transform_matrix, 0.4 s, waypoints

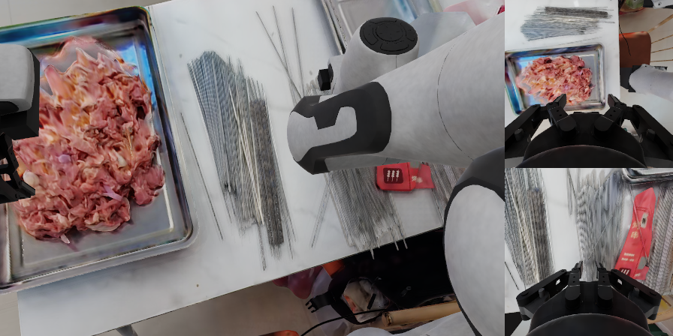R 389 -240 79, 0 0 -100, 2 -100 0, 26. L 329 231 312, 0 -2 -100, -100 -3 0, 85. Camera 59 -33 845, 38 -5 -92, -13 -99 -1
right matrix: 1.000 0.025 -0.001 0.389 0.025 -1.000 0.001 -0.240 -0.001 -0.001 -1.000 0.079; gripper: 0.026
left matrix: 0.031 -1.000 0.000 0.329 -0.999 -0.031 -0.021 0.231 0.021 0.000 -1.000 0.312; gripper: 0.085

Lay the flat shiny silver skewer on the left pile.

right matrix: 1.000 -0.004 -0.003 0.395 -0.003 -0.988 0.152 -0.123 -0.003 -0.152 -0.988 0.056
